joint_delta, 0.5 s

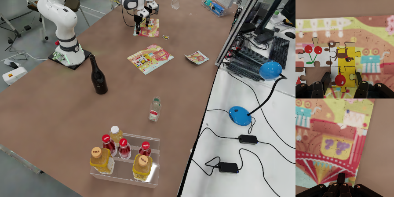R joints 83 33 -17 -116 19 149 18, 238 18 16, -2 0 -100, 58 -81 -1, 0. L joints -37 15 -13 -151 18 165 -88, 250 194 15, 0 1 -100, 38 -92 -1, 53. Camera 851 -1140 873, -20 53 -82, 90 44 6

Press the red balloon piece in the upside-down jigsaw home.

R501509502492501520495501 L505488485494485491507447
